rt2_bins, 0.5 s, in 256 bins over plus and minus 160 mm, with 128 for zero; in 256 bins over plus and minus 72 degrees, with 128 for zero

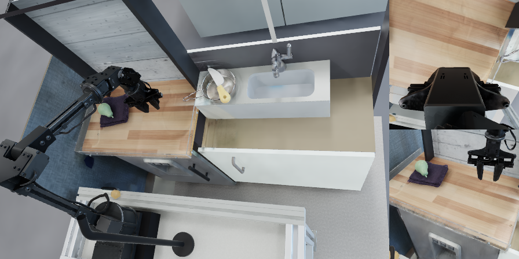R 305 -70 95, -1 1 -100, 26 -97 -1, 28. Camera -11 -501 700, 34 41 -85, 13 -91 -39

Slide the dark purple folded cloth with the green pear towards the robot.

0 132 222 107 128 129 117 131
